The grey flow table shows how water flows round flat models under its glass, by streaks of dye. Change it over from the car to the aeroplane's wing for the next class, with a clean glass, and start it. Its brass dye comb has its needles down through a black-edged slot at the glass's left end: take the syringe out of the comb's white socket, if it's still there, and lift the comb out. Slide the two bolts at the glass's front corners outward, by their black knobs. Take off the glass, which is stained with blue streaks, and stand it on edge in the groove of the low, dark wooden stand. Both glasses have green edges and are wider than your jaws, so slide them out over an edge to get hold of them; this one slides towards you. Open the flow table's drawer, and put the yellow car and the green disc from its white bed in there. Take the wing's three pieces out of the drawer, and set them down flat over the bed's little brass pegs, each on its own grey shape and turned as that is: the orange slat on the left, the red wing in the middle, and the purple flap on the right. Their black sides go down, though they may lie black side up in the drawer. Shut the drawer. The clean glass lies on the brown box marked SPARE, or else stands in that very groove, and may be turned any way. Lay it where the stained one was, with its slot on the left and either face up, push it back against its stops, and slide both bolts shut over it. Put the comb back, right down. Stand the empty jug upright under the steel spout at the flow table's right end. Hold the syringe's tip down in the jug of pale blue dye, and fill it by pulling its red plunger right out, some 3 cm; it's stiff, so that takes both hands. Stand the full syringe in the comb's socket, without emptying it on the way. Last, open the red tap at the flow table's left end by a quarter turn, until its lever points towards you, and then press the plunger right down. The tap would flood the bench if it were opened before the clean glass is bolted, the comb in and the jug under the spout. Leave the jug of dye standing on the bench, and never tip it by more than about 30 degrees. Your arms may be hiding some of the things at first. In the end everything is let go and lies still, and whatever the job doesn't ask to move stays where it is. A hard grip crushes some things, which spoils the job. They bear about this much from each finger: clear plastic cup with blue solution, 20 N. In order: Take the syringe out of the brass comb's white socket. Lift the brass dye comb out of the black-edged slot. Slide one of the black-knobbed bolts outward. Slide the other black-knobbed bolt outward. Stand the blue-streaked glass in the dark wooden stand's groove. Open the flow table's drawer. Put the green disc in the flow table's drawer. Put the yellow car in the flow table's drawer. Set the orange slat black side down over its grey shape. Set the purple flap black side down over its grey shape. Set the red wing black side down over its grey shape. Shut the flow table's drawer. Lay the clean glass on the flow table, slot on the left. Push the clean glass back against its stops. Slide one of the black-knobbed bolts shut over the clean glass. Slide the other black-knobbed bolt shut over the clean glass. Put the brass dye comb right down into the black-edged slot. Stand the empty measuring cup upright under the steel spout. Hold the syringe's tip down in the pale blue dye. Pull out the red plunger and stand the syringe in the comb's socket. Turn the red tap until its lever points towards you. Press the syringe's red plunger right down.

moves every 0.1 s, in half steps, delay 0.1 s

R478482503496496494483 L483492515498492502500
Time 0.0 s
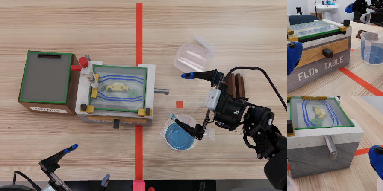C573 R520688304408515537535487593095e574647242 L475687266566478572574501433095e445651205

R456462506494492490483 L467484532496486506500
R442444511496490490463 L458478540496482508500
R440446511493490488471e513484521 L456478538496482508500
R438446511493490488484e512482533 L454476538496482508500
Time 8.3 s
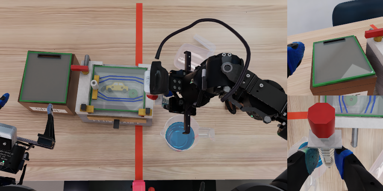C573 R514675296457590505505497600018e581625263 L440673298523501597597512477091e441647202

R545520484501500484490e513504475
R543518482501500484490e511506473
R549522478501500482490
R563530471501500476490
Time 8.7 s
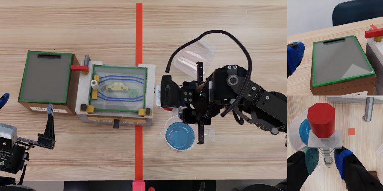C573 R524680292470595505503496600018e584625258 L440673298523501597597512477091e441647202

R541518482501500486490
R541520478499500486490
R551524478501500480490
R563532469499500476490
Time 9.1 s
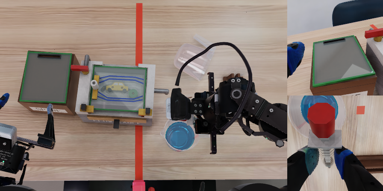C573 R535685287484599505502495600018e587623254 L440673298523501597597512477091e441647202

R541518480499500484490
R543518480499500484490
R551524478503500480490e507504472
R565532469501500476490e508504468
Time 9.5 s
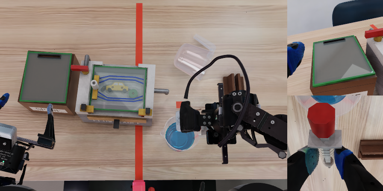C573 R544690282498600505500495600018e588622250 L440673298523501597597512477091e441647202

R539520476497502486490
R541520476497502484490
R551526480501500480490
R565534471501500474490
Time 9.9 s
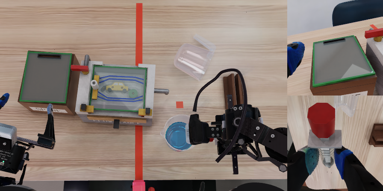C573 R552694278509599505499495600018e589623247 L440673298523501597597512477091e441647202

R543522478499502484490
R541522480497502484490
R553528483501502480490
R565536475499500474490e497516480
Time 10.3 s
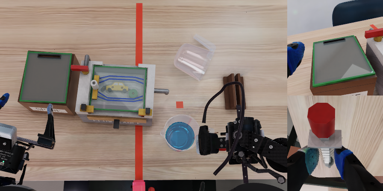C573 R563700273525597505498496600018e589623245 L440673298523501597597512477091e441647202

R539524482497500484490e497516482
R535530486497502486490
R544538492497504482490
R552540493497504480490
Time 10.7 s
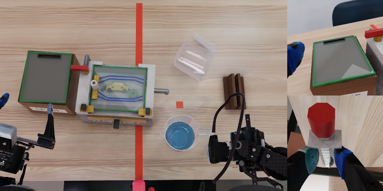C573 R573706270539592503498497600018e589626243 L440673298523501597597512477091e441647202

R540538498497504484490
R528532503497504488490
R514522505500502494490
R506522506500500496490e490522494
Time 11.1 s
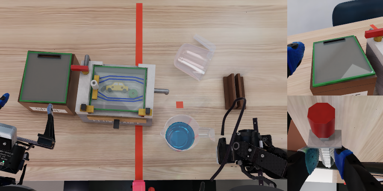C573 R581712269549587500501500600018e587630243 L440673298523501597597512477091e441647202

R504522506e488524493
R500522504
R500514502
R500512506
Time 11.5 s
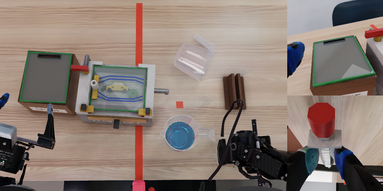C573 R583716269551586499500501600018e585634243 L440673298523501597597512477091e441647202

R498512506
R498514506
R496516504
R498512504
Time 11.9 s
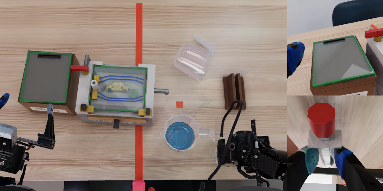C573 R583719269551586499500501600018e584635243 L440673298523501597597512477091e441647202

R498506502
R498502504
R500500504
R500500504
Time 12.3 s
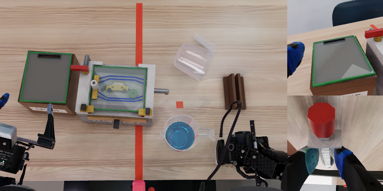C573 R583720269551586499500501600018e583636243 L440673298523501597597512477091e441647202

R498500504
R500498504
hold
R500500502500502500515
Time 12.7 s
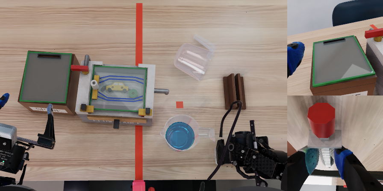C573 R583720269550586499500501600018e583636243 L440673298523501597597512477091e441647202

R500500502500502500515
R500500502500500500511
hold
hold
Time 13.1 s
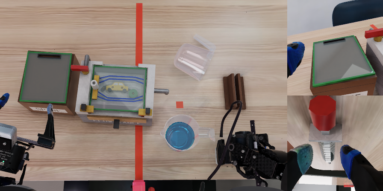C573 R583720269551586499500501600031e583636243 L440673298523501597597512477091e441647202

hold
R488480501
R478462501
R474458501502500504500
R482462501
R476462501502498508500
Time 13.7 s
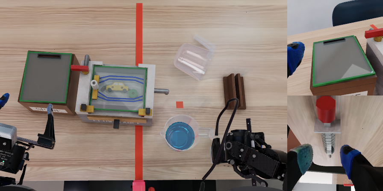C573 R578715269549587500500500600031e584634243 L440673298523501597597512477091e441647202

R468462504505498514500
R449454516505498522500
R429448527503498530500
R426454538503498530500
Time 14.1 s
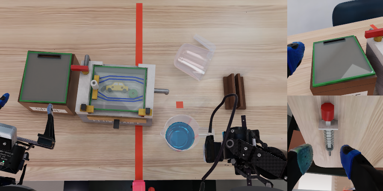C573 R571708270541591501500499600031e586631242 L440673298523501597597512477091e441647202

R438462541503498524500
R440468539503498522500e497494530
R455478528503498516500e499490528
R457480530503498516500
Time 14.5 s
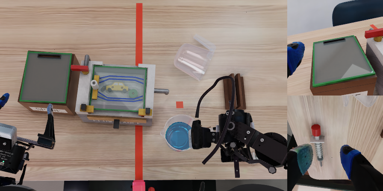C573 R557700277522597502500498600031e586630246 L440673298523501597597512477091e441647202

R448480535501500520500
R434476539501500524500
R455484530501500516500
R455484530501500516500e491496530
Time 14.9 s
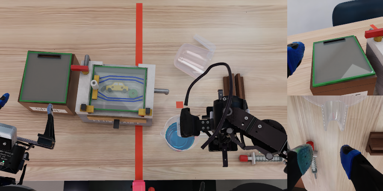C573 R547697282509600502500498600031e585630251 L440673298523501597597512477091e441647202

R445482531499500520500e490494535
R434476539501500524500
R457482530503500516500
R455484524501500516500
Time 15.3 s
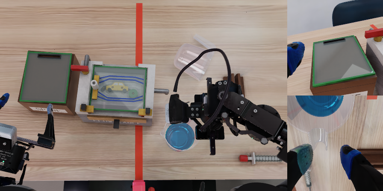C573 R538694287498600501501499600031e583630256 L440673298523501597597512477091e441647202

R443482529499500520500
R430476535501500526500
R451484524503500518500e487496525
R453484522501500516500e487496525
